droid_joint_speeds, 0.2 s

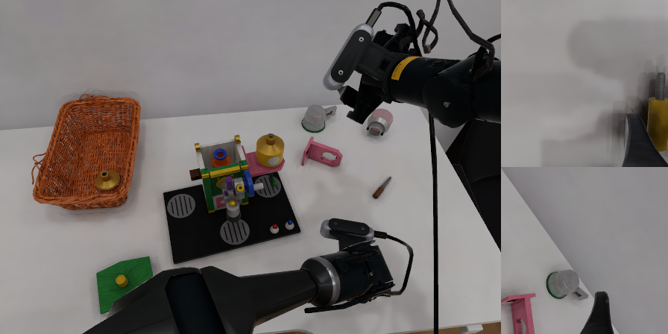R joints 10 91 -53 -15 -5 -40, 456 -220 331, 83 18 -52, 53 -51 67, 59. L joints -70 163 -130 18 52 -64, 220 -198 16, 24 -8 -97, -32 -95 0, 28. Camera 8 -5 695, 60 -7 -80, -11 -99 0

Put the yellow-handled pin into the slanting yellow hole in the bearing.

[0.00, 0.00, 0.00, 0.00, 0.00, 0.00, 0.42, 0.00, 0.00, 0.00, 0.00, 0.00, 0.00, 1.00]
